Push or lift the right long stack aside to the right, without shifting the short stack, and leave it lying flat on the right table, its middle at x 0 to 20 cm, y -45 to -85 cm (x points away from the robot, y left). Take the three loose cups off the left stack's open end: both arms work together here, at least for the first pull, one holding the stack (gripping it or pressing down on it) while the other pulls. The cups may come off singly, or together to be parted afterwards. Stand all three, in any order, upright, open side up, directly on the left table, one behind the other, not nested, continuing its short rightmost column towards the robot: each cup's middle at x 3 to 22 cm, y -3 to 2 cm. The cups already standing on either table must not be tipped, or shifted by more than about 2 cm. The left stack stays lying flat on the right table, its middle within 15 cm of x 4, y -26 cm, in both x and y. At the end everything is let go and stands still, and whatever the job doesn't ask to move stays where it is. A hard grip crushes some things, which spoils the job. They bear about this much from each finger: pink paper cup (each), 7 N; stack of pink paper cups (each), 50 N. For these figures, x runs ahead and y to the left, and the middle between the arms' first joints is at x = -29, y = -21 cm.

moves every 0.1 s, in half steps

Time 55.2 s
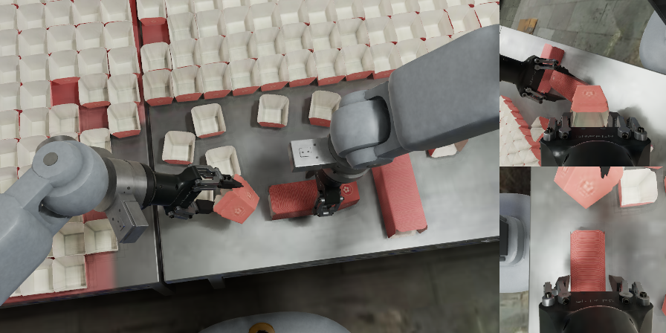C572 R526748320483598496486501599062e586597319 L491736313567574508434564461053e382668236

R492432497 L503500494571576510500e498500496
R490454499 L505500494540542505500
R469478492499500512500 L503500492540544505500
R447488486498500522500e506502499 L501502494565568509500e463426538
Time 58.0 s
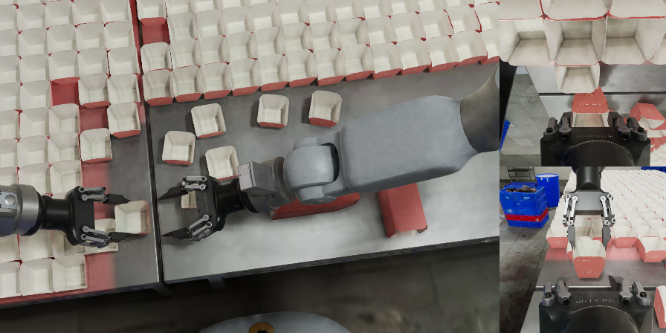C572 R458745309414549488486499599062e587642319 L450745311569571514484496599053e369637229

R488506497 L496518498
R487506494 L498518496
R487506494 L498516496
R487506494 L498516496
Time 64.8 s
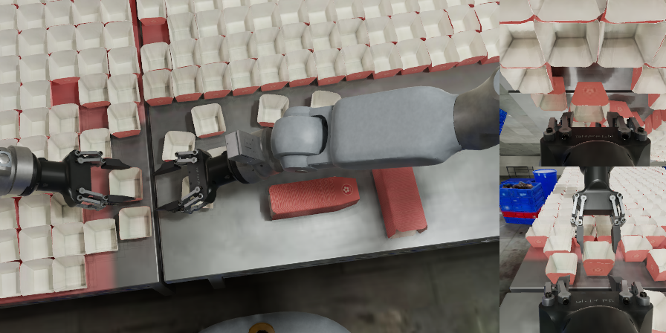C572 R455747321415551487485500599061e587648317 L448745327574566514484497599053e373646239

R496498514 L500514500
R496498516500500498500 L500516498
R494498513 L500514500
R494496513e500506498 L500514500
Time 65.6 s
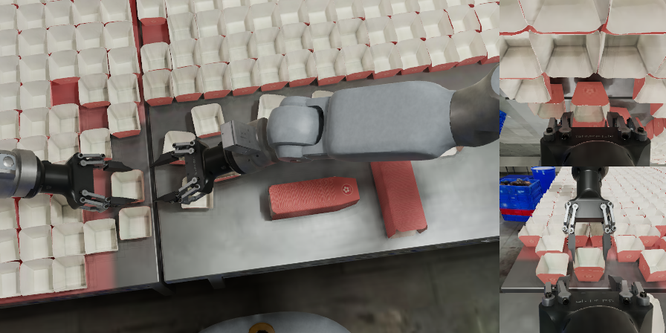C572 R454746325416553488485499599061e586649317 L448749327574566514484497599053e374648240

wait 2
R496502500
R490506499
R482510498 L500502500500500500506
R476514497 L500502500500500500506
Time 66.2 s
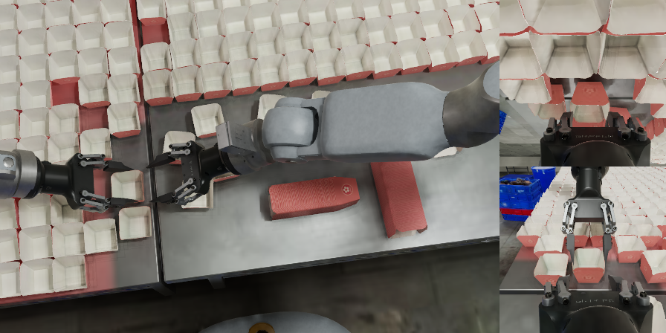C572 R452748325416553488485499599061e584650317 L448749326574566514484497599056e373648240

R476516499 L500496500500500504500
R476516497 L502488502499500508500
R478514498e487526492 L506480503499500508500
R478512498e489526491 L508478503501500508500
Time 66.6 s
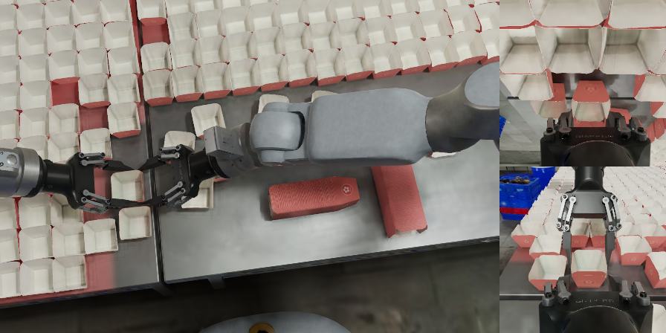C572 R448751325416553488485499599061e580653317 L448748326570570513484498599058e373647240

R484508498 L506484503
R490506499 L506490505
R496504500500500500487 L502496504500500500493
R498502500500500500487 L500496504500500500493
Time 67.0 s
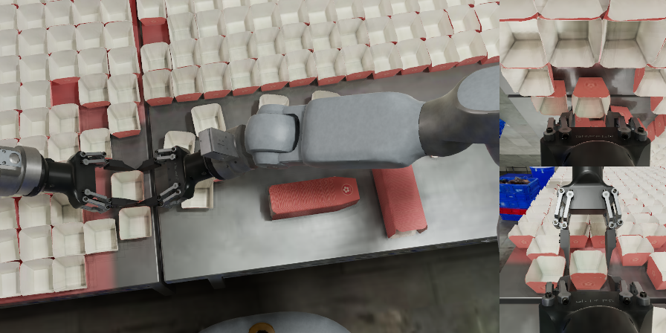C572 R446752324416553488485499599055e579656316 L448747326569571514484497599055e372646239

R498500500500500500491 L500496504500500500495
L502496502
L502496502
hold
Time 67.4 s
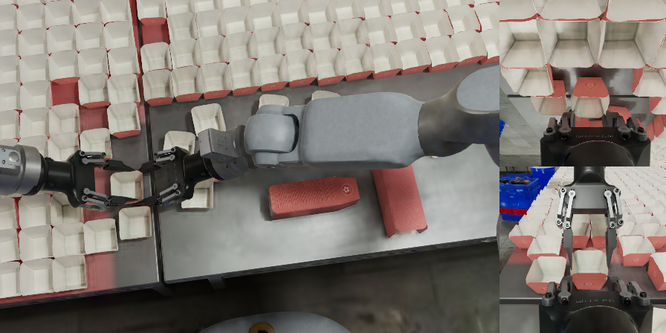C572 R445752324416553488485499599052e578656316 L448747326569572514484497599053e372645239

L502486502
L502476502
L504466500
L502466500
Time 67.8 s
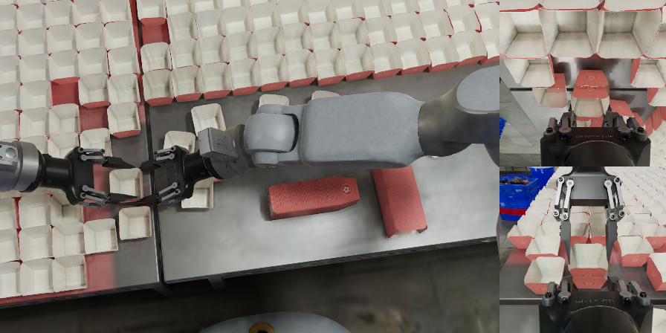C572 R445752325416553488485499599052e578656316 L449742326569571513484497599053e372644238

Re507512493 L500472500
Re509512493 L500478502
L500482502
L498490502
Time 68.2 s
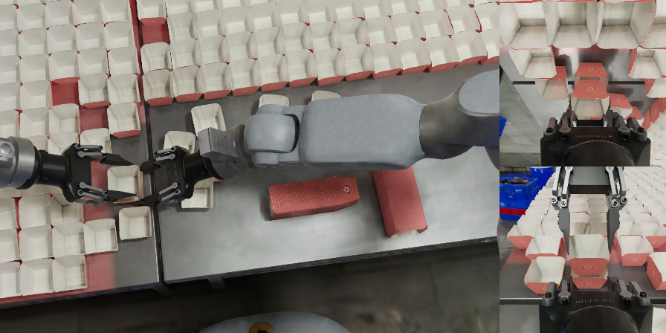C572 R445752325416553488486499599052e579657315 L449738327569571513484497599053e371642237

R500500498500500500511 L498490502
R500500498500500500511 L498488500
R500500500500500500508 L498486502
L498486502
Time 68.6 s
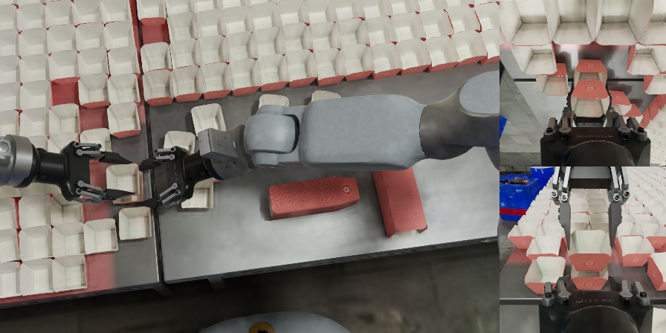C572 R445752324416553488485499599061e579657315 L449736326569571513484497599053e371641237

L498490500
L498494502
Re505508494
Re505508494
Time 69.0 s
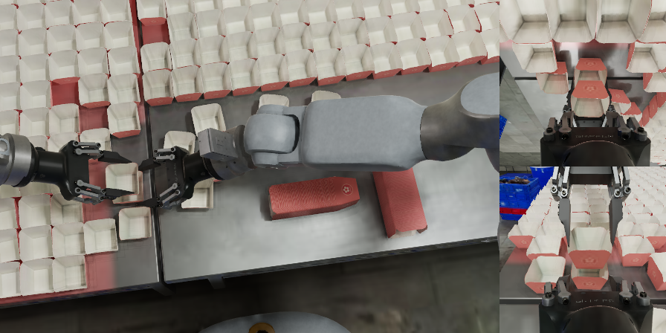C572 R445752324416553488485499599061e580658315 L449735326569571513484497599053e371641237

hold
hold
hold
R510490501 L498500516
R520480502 L498502532
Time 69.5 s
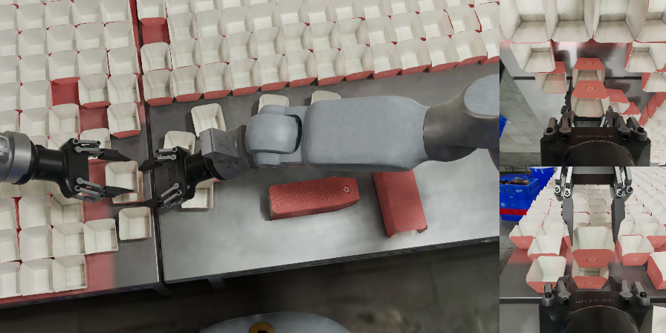C572 R447751324416553488486500599061e582657314 L449735328569571513484497599053e371642238

R536462506 L496504554
R545450507 L493506566
R549444508 L493508564
R548442505e564474487 L492510555
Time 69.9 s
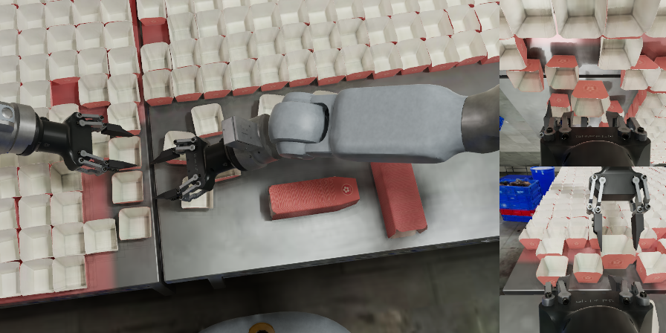C572 R456742326416553488486500599061e592651314 L449736340569571513484497599053e374646246

R540438505e560476485 L492520535
R532440506 L494524521
R520454502 L495522507
R514462502 L496526502
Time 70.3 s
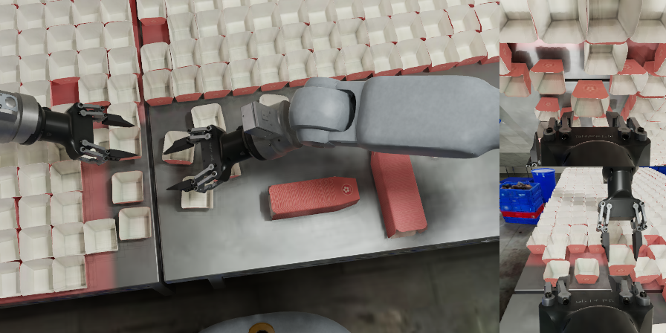C572 R462733327416553488486500599061e600646312 L448739344569571514484497599053e377649250

R512466499 L498530498
R508476503 L498524496
R502490500 L498524496
L498526498
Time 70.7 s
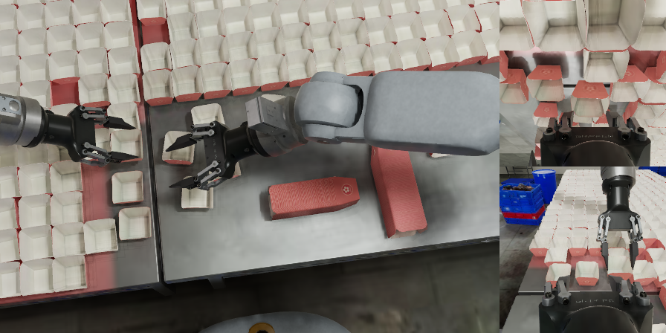C572 R464729327416553488485500599061e602644312 L448742345569571514484496599053e377650251

L498522496
L498518498
L498518498e501494510
L498520496e501494510
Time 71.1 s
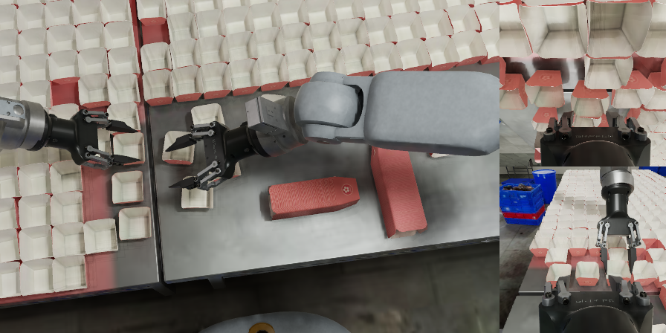C572 R463729327416553488485500599061e603644312 L448746344569571514484497599053e378651252

L496518498
L498514500
L500516498
L500514496
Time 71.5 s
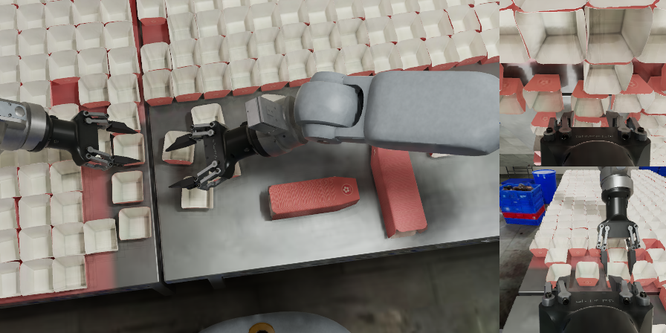C572 R463729327416553488485500599061e603644312 L448747344569571514484497599053e379651253

L500512496
L498508498
L498506498
L498506496
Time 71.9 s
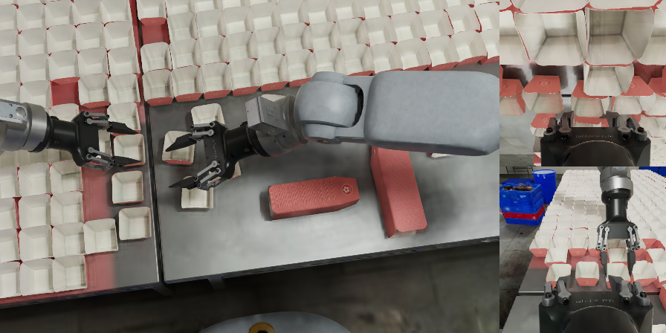C572 R463729327416553488485499599061e603644312 L448748345569571514484497599053e379651253

L500506496
L500504496
hold
hold
L500502498500500500506
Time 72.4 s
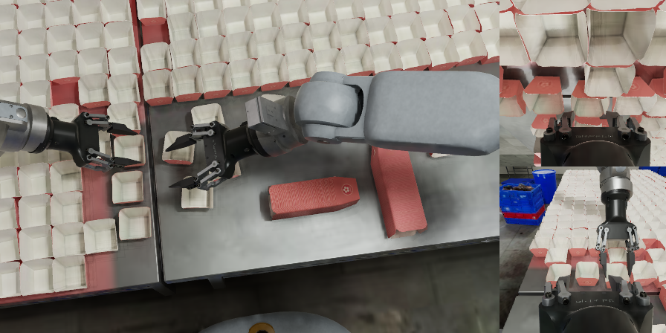C572 R463729327416553488485499599061e603644312 L448748344569571514484497599054e379651253

L498502498500500500506
L488490497500502500505
L478476500
L460458501
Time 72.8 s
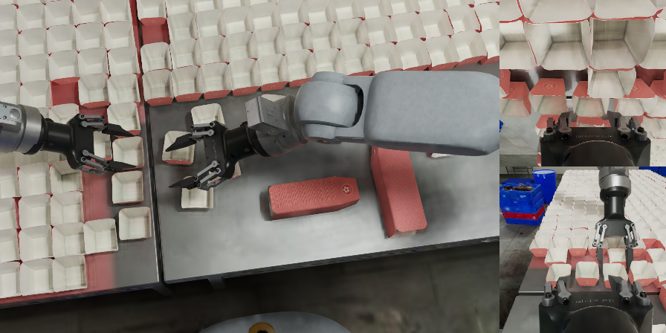C572 R463729327416553488485499599061e603644312 L445747342569572512485498599059e378650252

L450444500
L453432503
L462428502
L473438503
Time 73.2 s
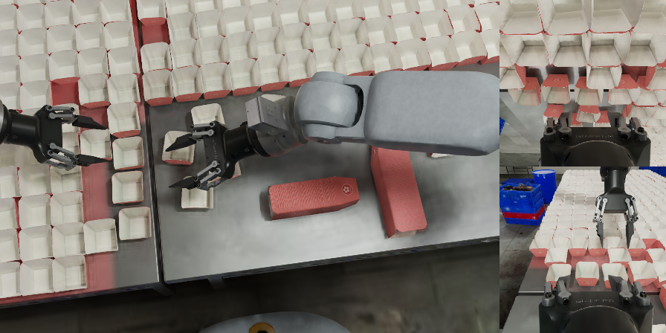C572 R463729327416553488485499599061e603644312 L436735342569572513485497599059e374644248

L481450504
L494472503
L500486504
L502494502
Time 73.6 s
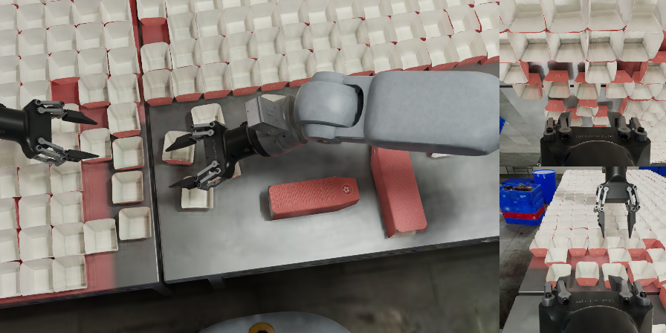C572 R463729327416553488485499599061e603644312 L434730342569571513485497599059e373642247

L502494502
L502494502
L502494502
L500496502
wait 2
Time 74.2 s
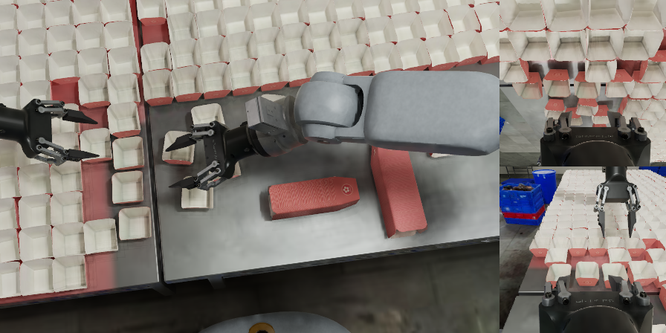C572 R463729327416553488485499599061e603644312 L434730342569571513485497599059e373642247

hold
hold
hold
hold
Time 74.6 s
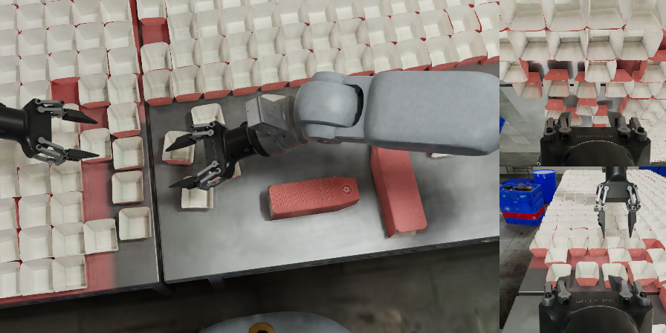C572 R463729327416553488485499599061e603644312 L434730342569571513484497599059e373642247

hold
hold
hold
hold
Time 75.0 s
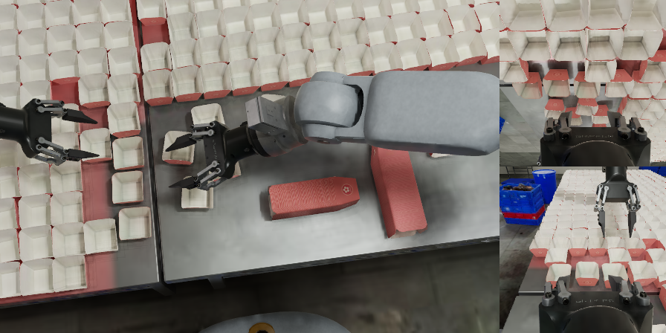C572 R463729327416553488485499599061e603644312 L434730342569571513484497599059e373642247

hold
hold
hold
hold
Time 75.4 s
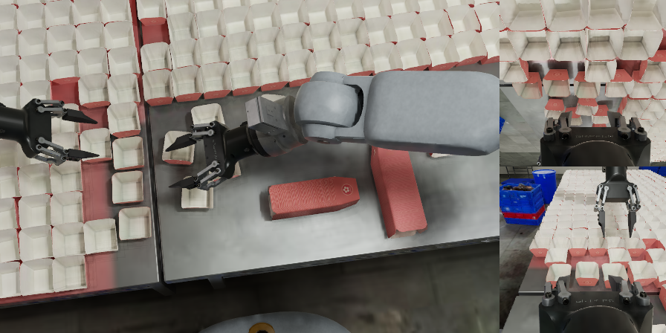C572 R463729327416553488485499599061e603644312 L434730342569571513484497599059e373642247

done
